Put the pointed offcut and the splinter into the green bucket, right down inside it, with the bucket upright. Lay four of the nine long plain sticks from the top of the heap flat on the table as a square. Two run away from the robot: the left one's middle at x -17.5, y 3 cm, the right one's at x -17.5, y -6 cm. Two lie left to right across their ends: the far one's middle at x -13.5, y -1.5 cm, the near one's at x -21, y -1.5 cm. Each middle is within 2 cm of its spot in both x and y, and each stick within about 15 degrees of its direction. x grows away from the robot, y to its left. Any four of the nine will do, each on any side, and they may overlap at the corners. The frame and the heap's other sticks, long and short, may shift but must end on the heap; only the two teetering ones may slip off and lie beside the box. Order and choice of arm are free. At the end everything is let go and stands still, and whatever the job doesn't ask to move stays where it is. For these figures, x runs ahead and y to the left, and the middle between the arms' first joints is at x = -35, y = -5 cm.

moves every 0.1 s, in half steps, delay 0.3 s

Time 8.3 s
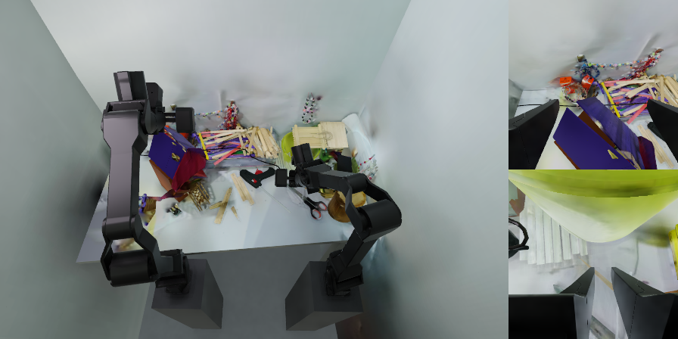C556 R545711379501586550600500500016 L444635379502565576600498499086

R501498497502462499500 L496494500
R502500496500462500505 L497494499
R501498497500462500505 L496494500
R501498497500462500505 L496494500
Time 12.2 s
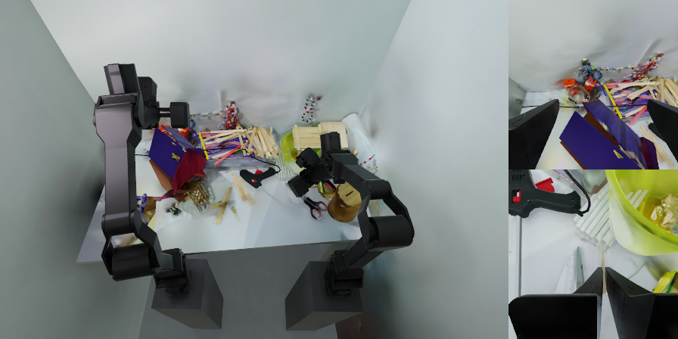C556 R545700374467587538576500565002 L442632379502565576600498499086

R500472493
R500472493
R500472493
R500480496
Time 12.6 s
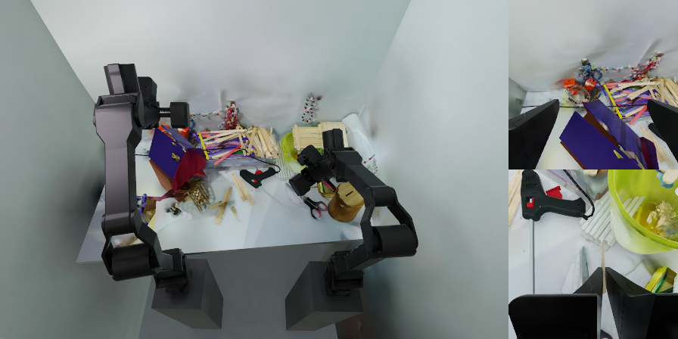C556 R545694372467587538576500565002 L442632379502565576600498499086

R500490500
R501496502
R501496502
hold
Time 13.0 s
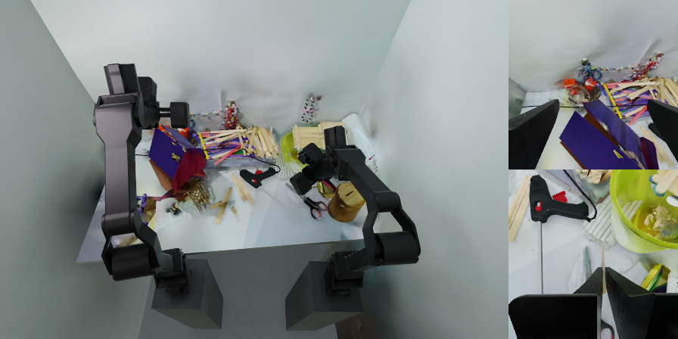C556 R545690371467587538576500565002 L442632379502565576600498499086

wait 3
R499498503499498498500
R500492507498496497500
R501484516498492494500
R501476523499486491500
R501472528496482490500
R501468528495480489500
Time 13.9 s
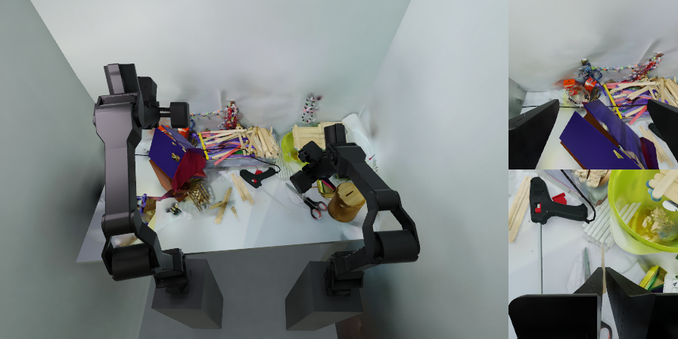C556 R545689372468587537575500566002 L442632379502565576600498499086

R502464529494478487500
R503462531494476487500
R503464531493474488500
R502464529493472488500
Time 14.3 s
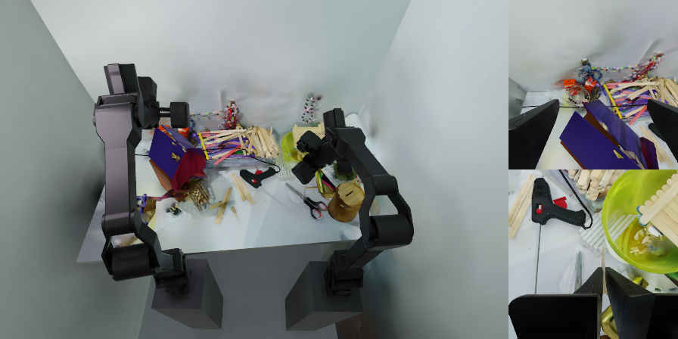C556 R545683377470590531566497575001 L442632379502565576600498499086

R501466523493470488500
R503468519494472490500
R502474515492474491500
R503478512493476493500
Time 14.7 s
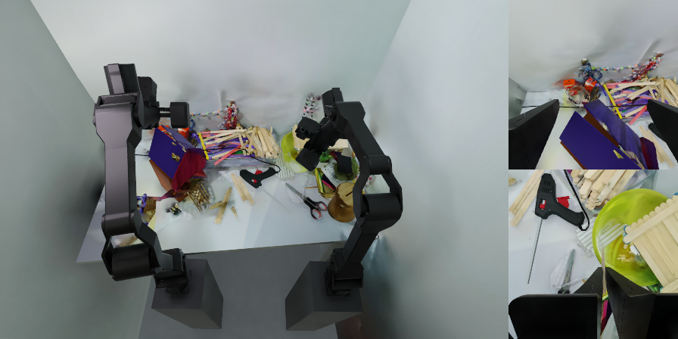C556 R546676383472594520551496586001 L442632379502565576600498499086

R504480510494478494500
R503484508495482496500
R503490505498488497500
R501494502499492498500
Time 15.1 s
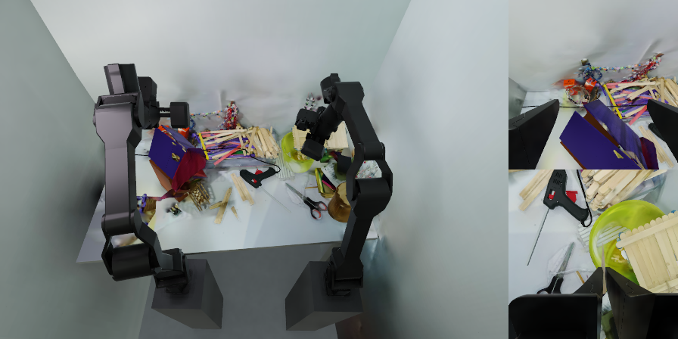C556 R546671386475596511535498594001 L442632379502565576600498498086

hold
hold
hold
hold
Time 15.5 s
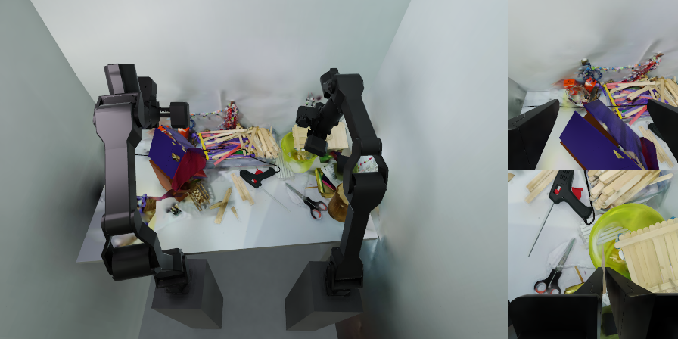C556 R547669387476597507527500596001 L442632379502565576600498498086

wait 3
R501530509498490489500
R505598523497466469500
R507652526495446451500
R508634516495452458500
R503562505497476481500
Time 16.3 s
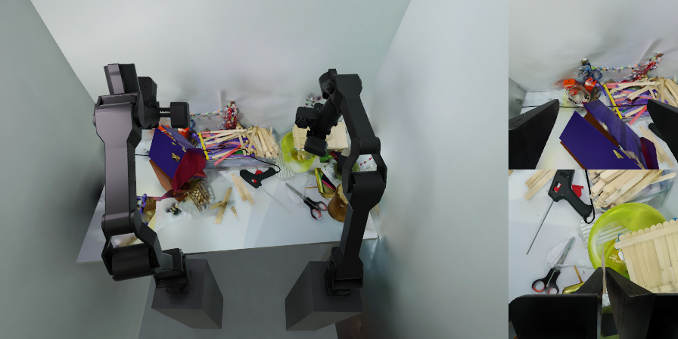C556 R547673388480598505522499598001 L442632379502565576600498498086

R501510502501494497500
hold
hold
hold
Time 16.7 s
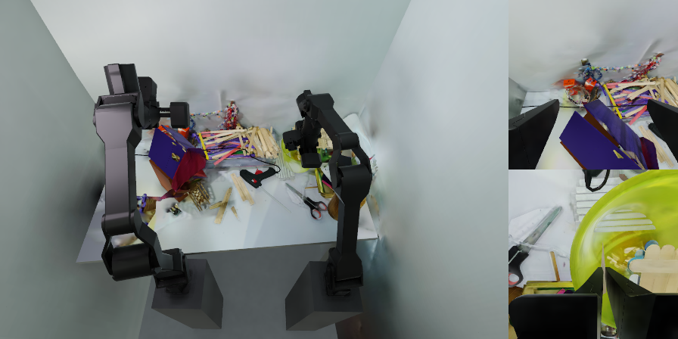C556 R548694391501600500495500600001 L442632379502565576600498498086

R500498500500500500514
R500498500500500500508
hold
hold
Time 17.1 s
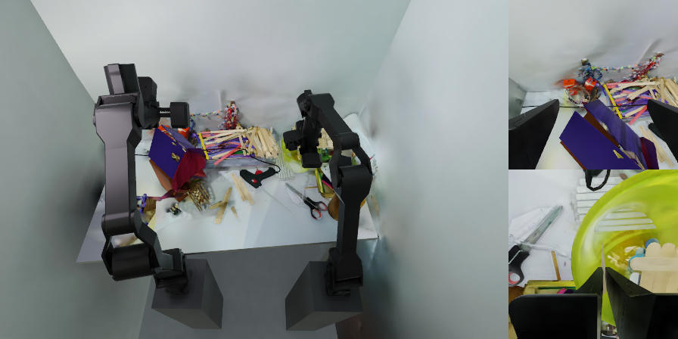C556 R548694391501600500496500600003 L442632379502565576600498498086

R500500500500500500507
hold
hold
hold
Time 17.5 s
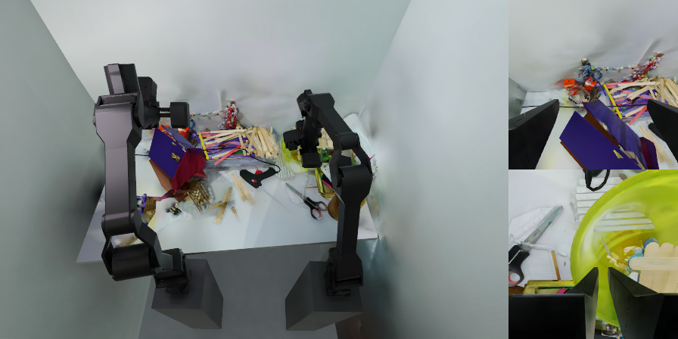C556 R548693391501600500496500600008 L442632379502565576600498498086

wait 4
R500488500
R500476500
R498470501
R500480500
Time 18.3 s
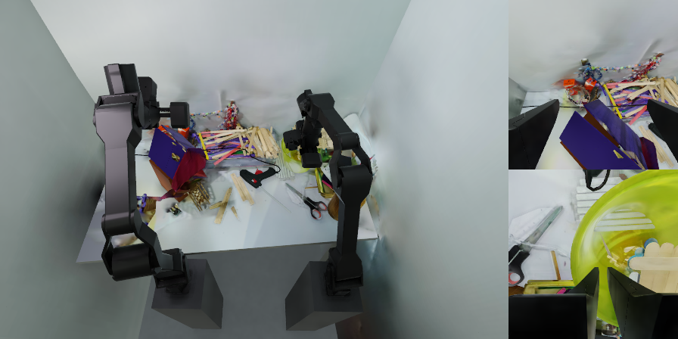C556 R548693391501600500496500600008 L442632379502565576600498498086

R502480496499500498512
R501476490497500499512
R500472488500500500505
R499472491
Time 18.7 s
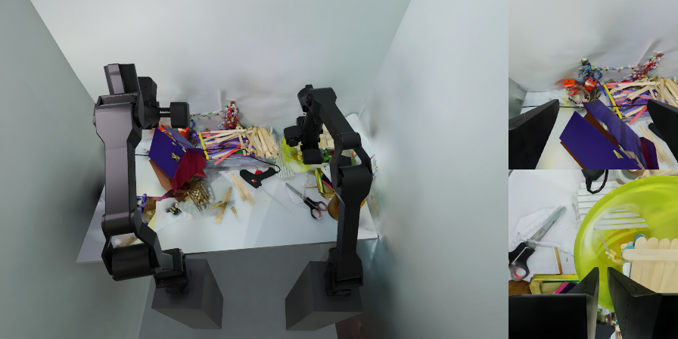C556 R548688391501600501496499600012 L442632379502565576600498498086

R500480493
R501480490500500500511
R500478486498500501511
R499482491
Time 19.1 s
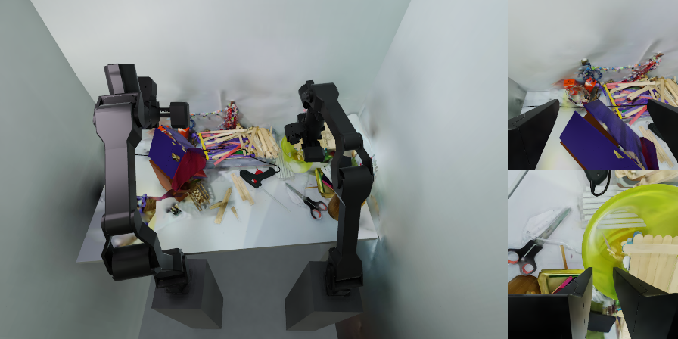C556 R548683389501600500495500600020 L442632379502565576600498498086

R498492497
hold
hold
hold
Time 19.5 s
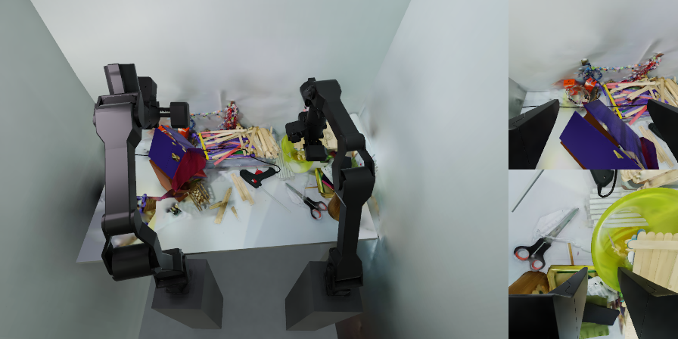C556 R548680387501600499495501600029 L442632379502565576600498498086

hold
R497500499500502500500
R493502500500504500500
R483506496497508499500
R472510494496512500500
R464514492496516500500
R456518490494520499500
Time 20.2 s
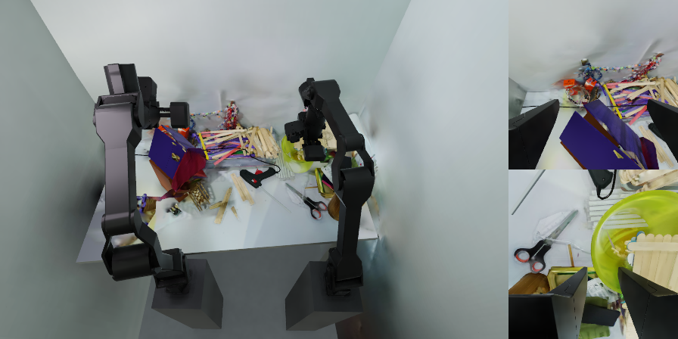C556 R547680387501600499497501600030 L442632379502565576600498498086

R449518487493522500500
R444520483493526500500
R439522479492528498500
R437526476491530496500
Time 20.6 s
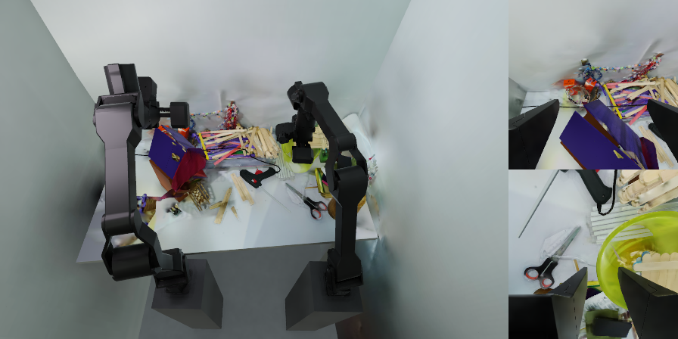C556 R539683385501600496509504600030 L442632379502565576600498498086

R434526473491532496500
R433526469491534496500
R430526464490534495500
R430526461490534492500
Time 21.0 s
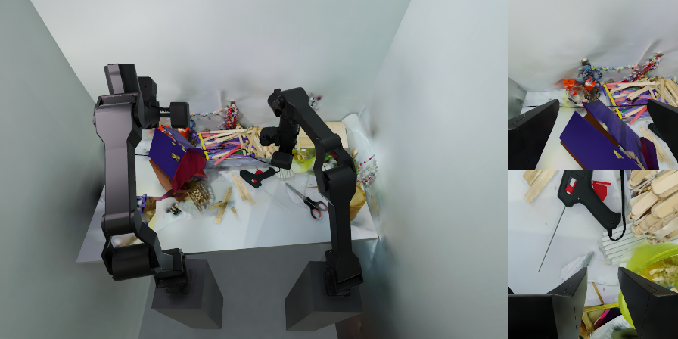C556 R527687381502600491528508596030 L442632379502565576600498498086

R434526459492534491500
R436528455491534489500
R438528451493534488500
R440526450493534488500
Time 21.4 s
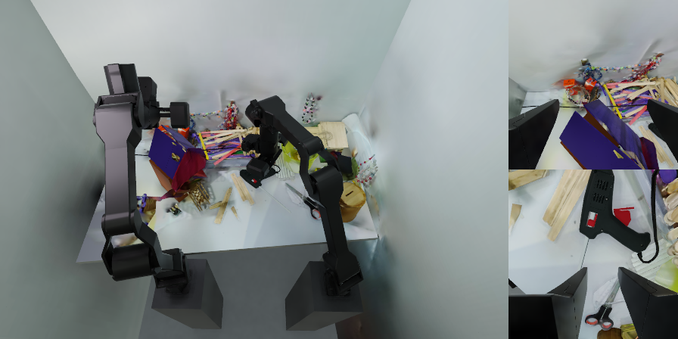C556 R513692374503599485550512586030 L442632379502565576600498498086

R445524450494532487500
R450524451494530487500
R456524452494530487500
R461520454496526486500
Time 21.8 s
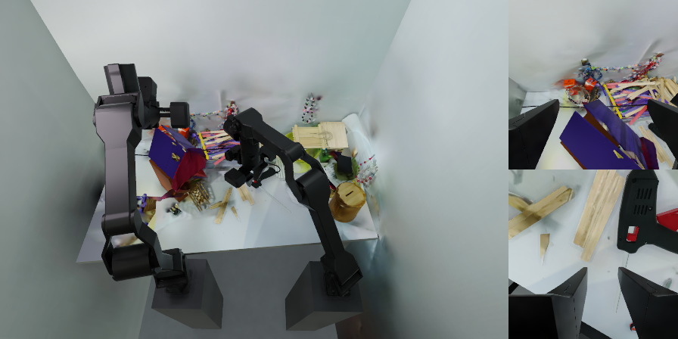C556 R501698365507597479569511572030 L442632379502565576600498498086

R466518458497524488500
R469516463498520489500
R475514468499518491500
R481512474499514491500
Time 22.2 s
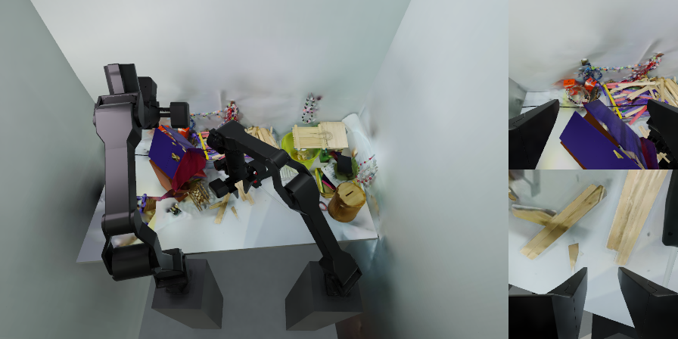C556 R492702356511596474582505557030 L442632379502565576600498498086

R487510480498510494500
R493506488501506497500
R497502495
hold
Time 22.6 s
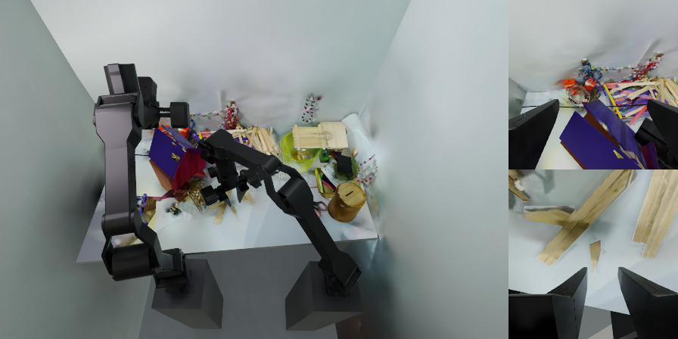C556 R488704349514595472588500547030 L442632379502565576600498498086

hold
hold
hold
R500512500499500498496
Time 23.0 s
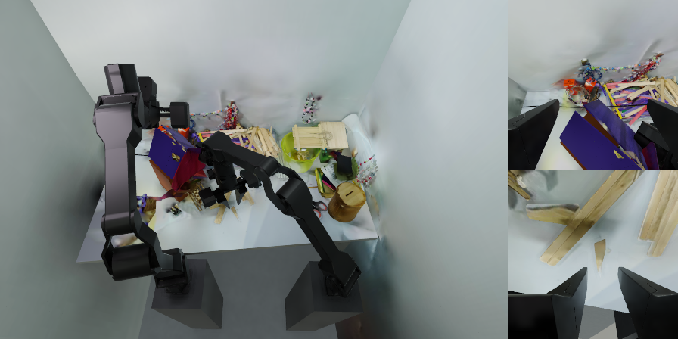C556 R487705348515595472589500546030 L442632379502565576600498498086

R501524497
R501528497
R501522497
R499518498
R499518498
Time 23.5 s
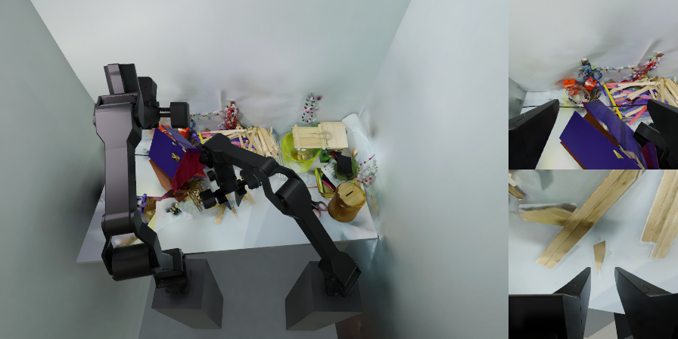C556 R487707348515595472589499546025 L442632379502565576600498498086

R500518500
R499518498
R500516500
R500510500
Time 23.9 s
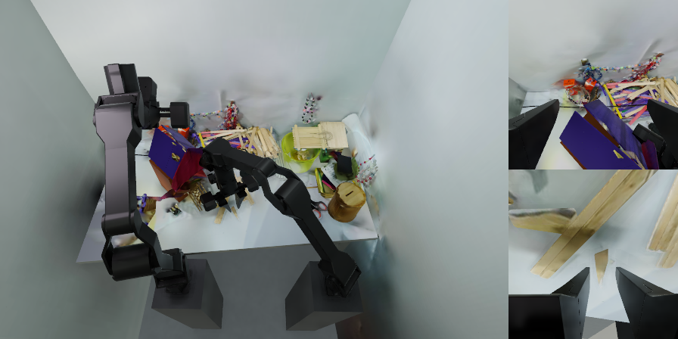C556 R487711348515595472589499546025 L442632379502565576600498498086

R499504498501500502495
R501504497500500500495
R501504497499500498490
R501502497500500500492
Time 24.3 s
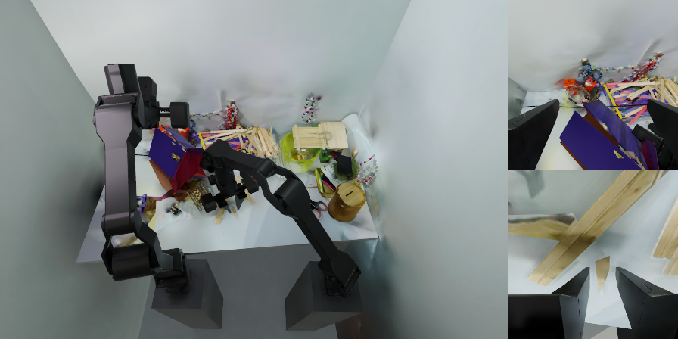C556 R487713348515595472589500546024 L442632379502565576600498498086

R500502500500500500495
R502502499499500498495
R500502500499500498495
R502502499500500500495
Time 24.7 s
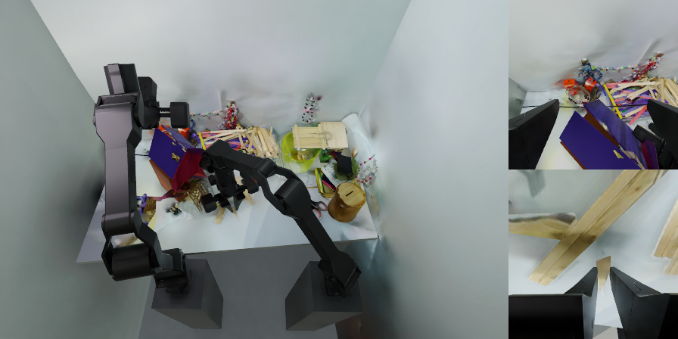C556 R487713348514595472589500546011 L442632379502565576600498498086

R500490500504500502505
R500478500508500505500
R498472501510500505500
R499472503521500510500
